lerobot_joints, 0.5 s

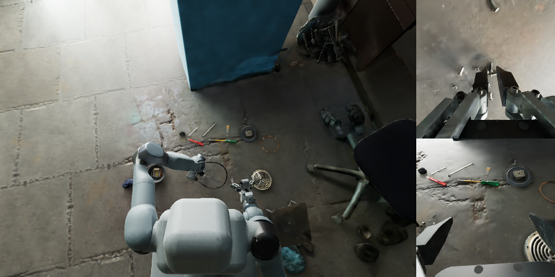R joints -115 72 28 122 11 -13 3, 296 -216 228, 80 11 -59, 14 -99 2, 101. L joints -7 -80 107 -76 51 -24 31, 348 48 26, 1 0 -100, 58 82 0, 12. Camera 77 -24 1554, 33 0 -94, 0 -100 0
{"right_j1.pos": -114.8, "right_j2.pos": 72.2, "right_j3.pos": 27.7, "right_j4.pos": 122.4, "right_j5.pos": 11.3, "right_j6.pos": -13.3, "right_j7.pos": 3.4, "right_grip.pos": 100, "left_j1.pos": -6.9, "left_j2.pos": -80.1, "left_j3.pos": 107.3, "left_j4.pos": -75.8, "left_j5.pos": 51.5, "left_j6.pos": -23.5, "left_j7.pos": 30.8, "left_grip.pos": 12}

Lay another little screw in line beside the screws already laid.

{"right_j1.pos": -114.8, "right_j2.pos": 72.2, "right_j3.pos": 27.7, "right_j4.pos": 122.4, "right_j5.pos": 11.3, "right_j6.pos": -13.3, "right_j7.pos": 3.4, "right_grip.pos": 100, "left_j1.pos": -4.5, "left_j2.pos": -80.4, "left_j3.pos": 105.7, "left_j4.pos": -72.7, "left_j5.pos": 57.5, "left_j6.pos": -27.1, "left_j7.pos": 28.3, "left_grip.pos": 13}
